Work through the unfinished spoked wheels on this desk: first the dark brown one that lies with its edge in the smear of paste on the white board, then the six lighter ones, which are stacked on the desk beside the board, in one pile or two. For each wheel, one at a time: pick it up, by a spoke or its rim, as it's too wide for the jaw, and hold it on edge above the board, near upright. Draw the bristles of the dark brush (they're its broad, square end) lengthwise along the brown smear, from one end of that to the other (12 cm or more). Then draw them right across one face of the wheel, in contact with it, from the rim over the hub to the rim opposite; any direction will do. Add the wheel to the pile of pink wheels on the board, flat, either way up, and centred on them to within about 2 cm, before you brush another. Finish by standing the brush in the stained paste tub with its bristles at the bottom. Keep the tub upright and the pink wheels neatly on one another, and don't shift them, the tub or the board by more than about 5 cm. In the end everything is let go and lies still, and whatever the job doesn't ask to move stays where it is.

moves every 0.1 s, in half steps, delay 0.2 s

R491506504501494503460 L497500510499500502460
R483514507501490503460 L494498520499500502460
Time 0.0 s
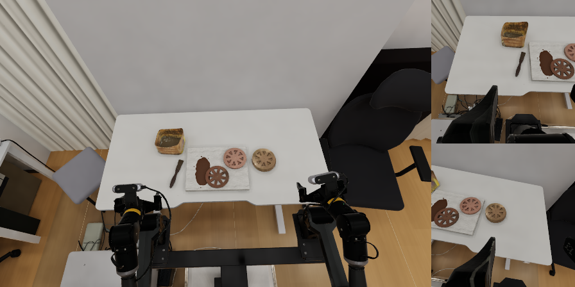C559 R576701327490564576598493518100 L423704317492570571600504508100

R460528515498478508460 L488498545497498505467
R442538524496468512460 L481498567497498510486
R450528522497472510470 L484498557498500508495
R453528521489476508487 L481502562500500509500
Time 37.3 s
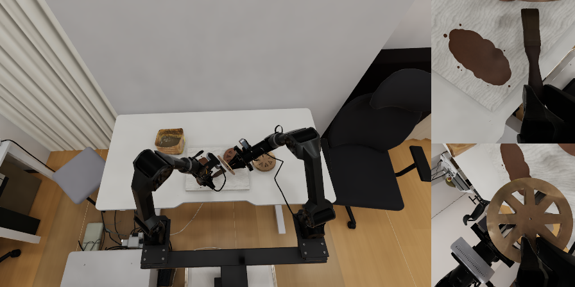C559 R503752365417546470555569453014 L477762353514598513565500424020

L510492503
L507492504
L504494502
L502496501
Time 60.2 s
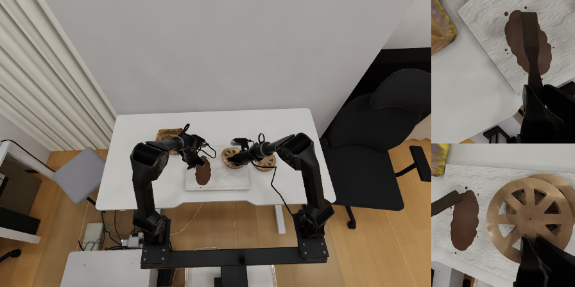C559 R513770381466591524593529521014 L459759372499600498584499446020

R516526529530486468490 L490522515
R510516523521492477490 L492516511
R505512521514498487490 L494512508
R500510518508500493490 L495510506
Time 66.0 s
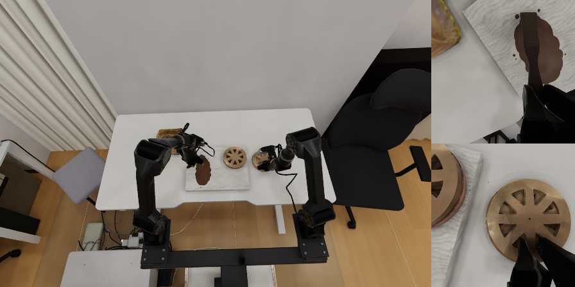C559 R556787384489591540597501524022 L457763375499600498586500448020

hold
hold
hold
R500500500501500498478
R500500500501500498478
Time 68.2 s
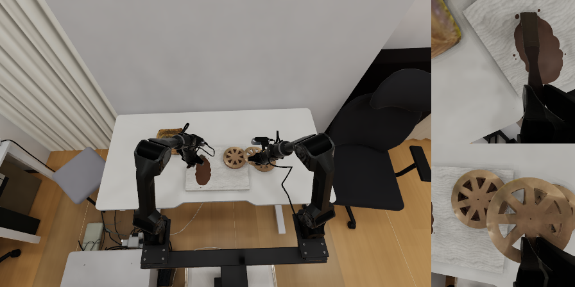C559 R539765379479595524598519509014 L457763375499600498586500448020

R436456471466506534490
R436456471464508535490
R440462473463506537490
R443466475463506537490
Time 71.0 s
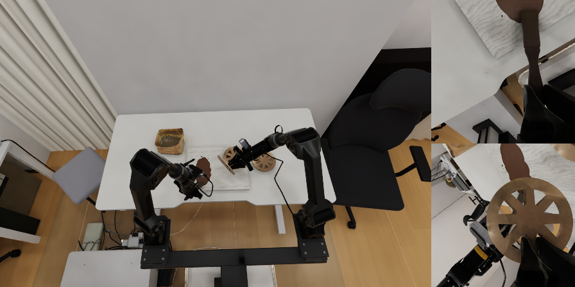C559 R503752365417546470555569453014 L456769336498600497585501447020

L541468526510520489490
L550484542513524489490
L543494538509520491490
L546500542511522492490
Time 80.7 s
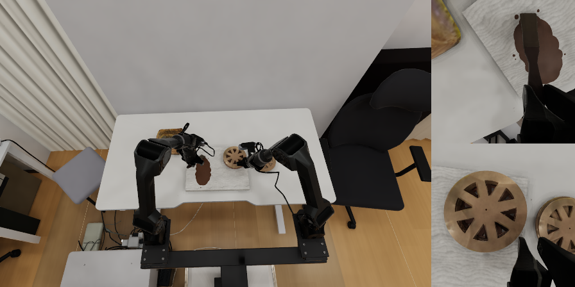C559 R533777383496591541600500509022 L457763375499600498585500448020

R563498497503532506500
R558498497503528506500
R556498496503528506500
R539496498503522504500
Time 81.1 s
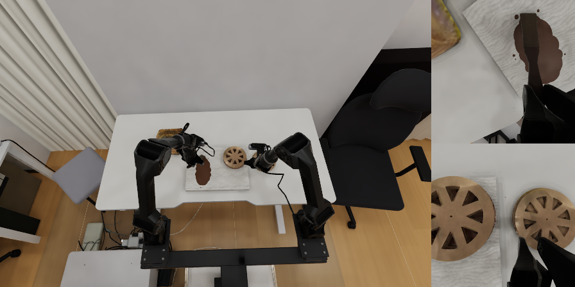C559 R544778382503590543600502490022 L457763375499600498585500448020

R524506501502514501500
R515512501500508500500
R513518500498508499500
R511520501
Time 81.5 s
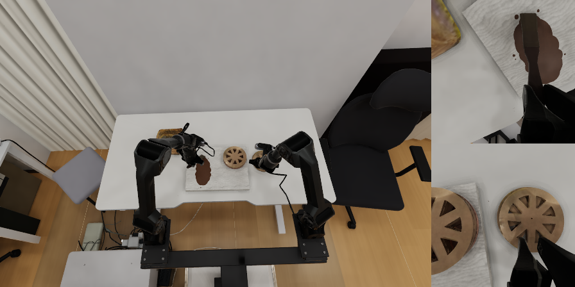C559 R548778382506590544598503482022 L457763375499600498585500448020

R509518505
R509516505500504500500
R506514505
R506514505500506500500
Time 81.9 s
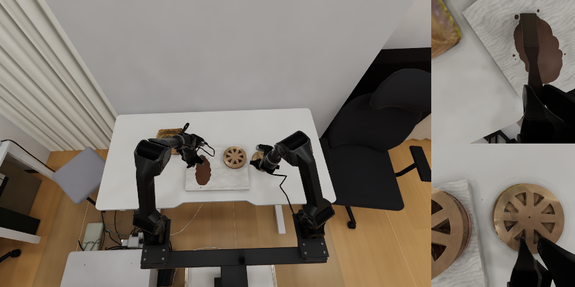C559 R550782382507590542598502479022 L457763375499600498585500448020

R504508505
R505504503
R504500502
R504500502
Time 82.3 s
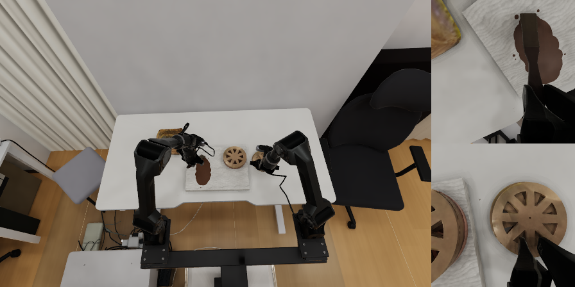C559 R550784382508590542598501479022 L457763375499600498585500448020

hold
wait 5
R504506502
R505512503500502500500
R505514503
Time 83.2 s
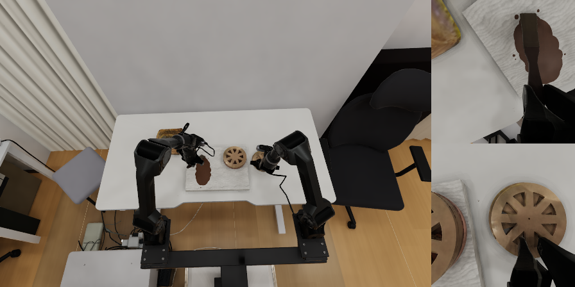C559 R551784383508590542597502477022 L457763375499600498585500448020

R502514501498502499500
R499514502
R499516502
R500518500
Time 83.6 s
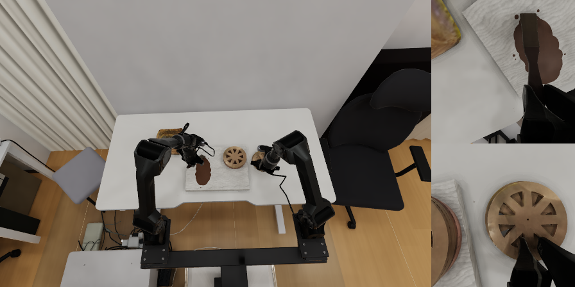C559 R551787383509590542597502475022 L457763375499600498585500448020

R501512498
R500504500
hold
hold
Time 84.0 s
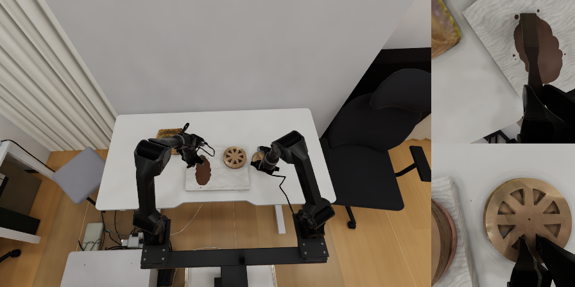C559 R552789383510591541597501474022 L457763375499600498585500448020

R497500501500498500478
R497500501500498500478
R498500499500498500486
R498500499500500500487
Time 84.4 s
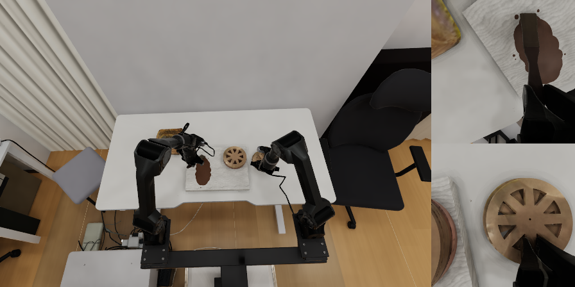C559 R552789383510591541597501474014 L457763375499600498585500448020

R498500499500500500487
R496484498499500502490
R495468497500500504490
R478446491494500515490
R465434481487502525490
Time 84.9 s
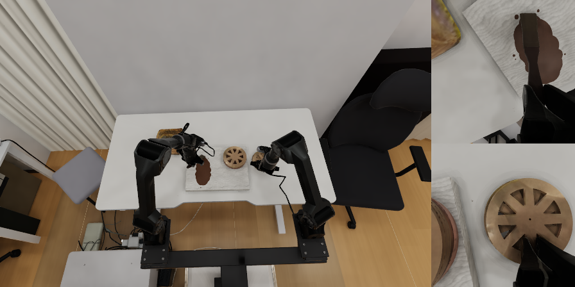C559 R551787384509590542597502475014 L457763375499600498585500448020

R465442477486502527490
R459444474482502531490
R452442471480502535490
R458450473482500529490
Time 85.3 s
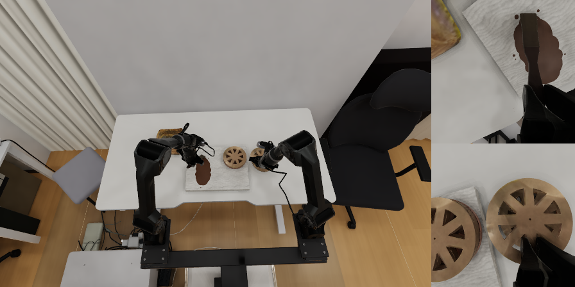C559 R546778383499592538596512473014 L457763375499600498585500448020

R452448471481500533490
R446444470478498538490
R457456475482498529490
R451456477481496533490
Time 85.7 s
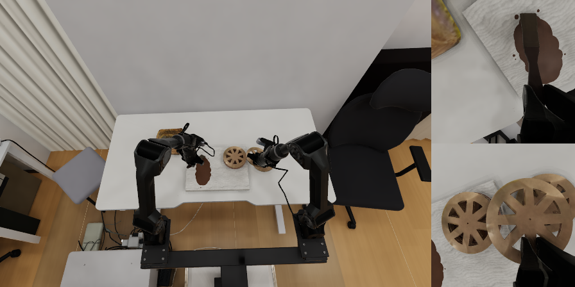C559 R538769379481594529591528470014 L457763375499600498585500448020

R444450478481494537490
R433444476475492543490
R428444474473490547490
R428450474471488546490
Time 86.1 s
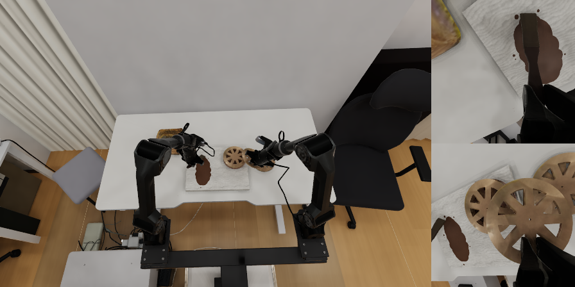C559 R532763376466592519587538468014 L457763375499600498585500448020

R431452473471488546490
R431460473470488545490
R434468470468486544490
R436474471468486544490 L501510498
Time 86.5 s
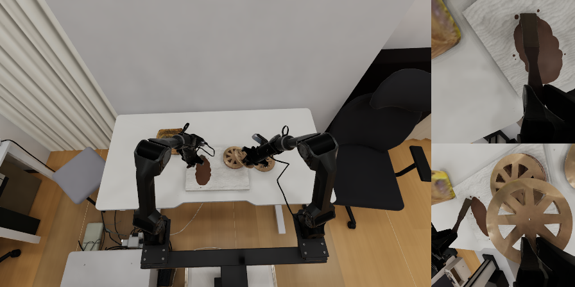C559 R522756373445584504578553465014 L457763375499600498585500448020

R438474472468484544490 L499518497
R438478472469484547490 L498528495
R440478473469484547490 L498534495
R447480477472486542490 L499526472
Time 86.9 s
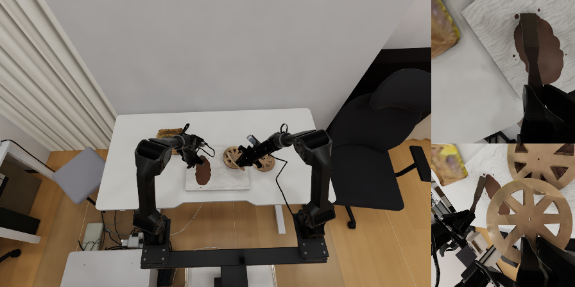C559 R511754369427567484566563459014 L457766375499600498585500448020

R454480480476488537490 L499514450
R469482486484492526490 L499506428
R480482490491494518490 L499502411
R488482494496496512490 L499500425
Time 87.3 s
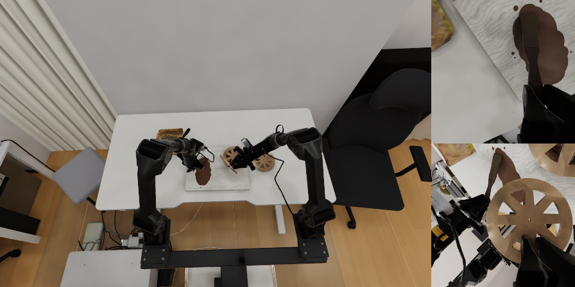C559 R505754366419552473559567454014 L457769371500600499585500448020

R489482494497498510490 L499498425
R492482494497498510490 L500498423500498500490
R492482494498498508490 L499498432
R494486495499498506490 L499496432
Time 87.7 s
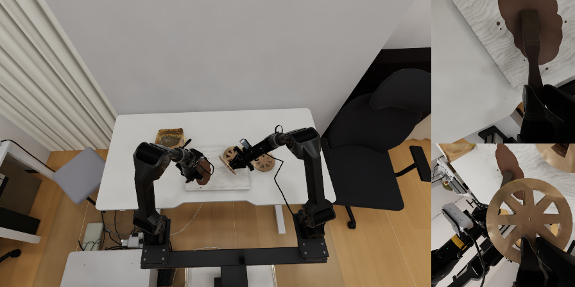C559 R504754366418549471557567453014 L456769357499600497585500447020

R495492497 L500496426
R496494498 L501496433
L503498434
L503498429501498498490
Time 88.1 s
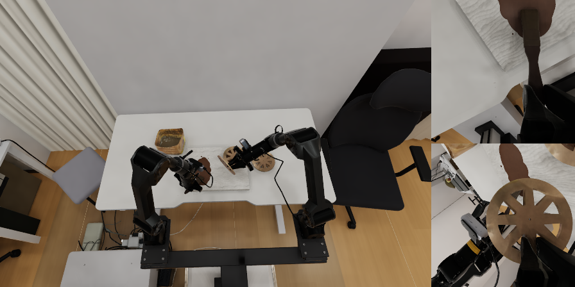C559 R503752365417546470555569453014 L456769342498600497585500448020

L502498440
L514478473505504496490
L528460503509512491490
L544466532513522489490
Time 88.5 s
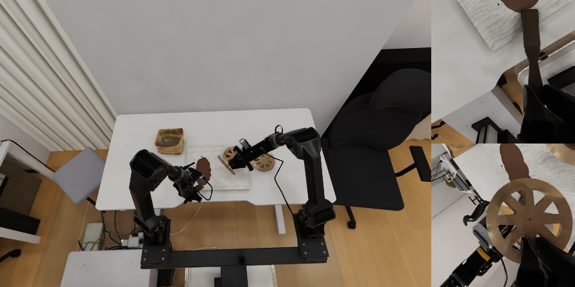C559 R503752365417546470555569453014 L456769333498600497585500448020

L555480551514526487490
L547490547510522489490
L550496551513522489490
L552500552514522490490
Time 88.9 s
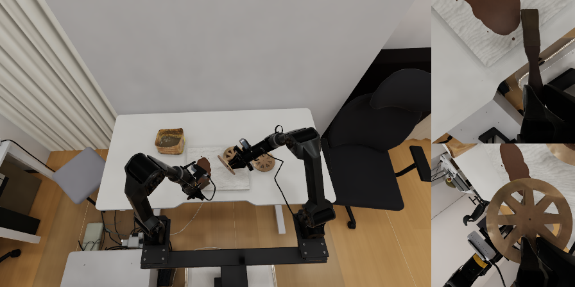C559 R503752365417546470555569453014 L462764338504600504578499437020

L547500549514520490490
L544496545514518491490
L540494541513518493490
L535494536510516494490
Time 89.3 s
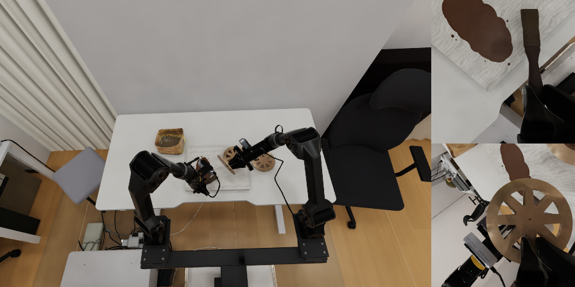C559 R503752366417546470555569453014 L469765345510599509570500429020

L531494532510514494490
L522496523506510497490
L520492517505504496490
L518488514
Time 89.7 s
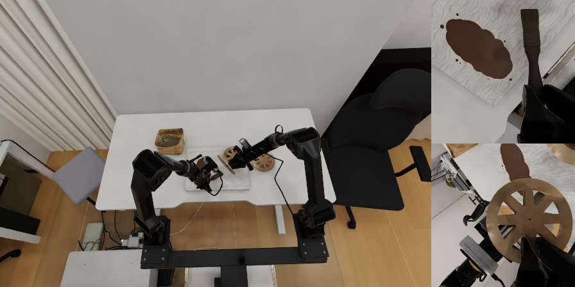C559 R503752366417546470555569453014 L473764350513598513563502422020

L518486514
L516484513
L515482510
L514484507
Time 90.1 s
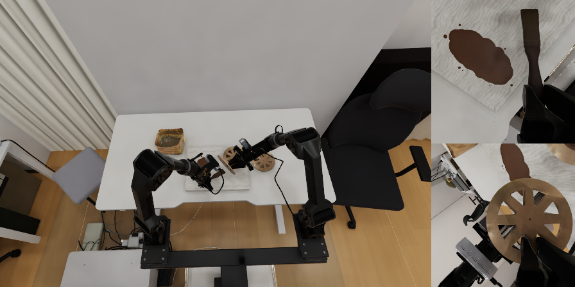C559 R503752366417546470555569453014 L475763352515598514562502421020

L512486506
L509488505
L507490504
L507490504
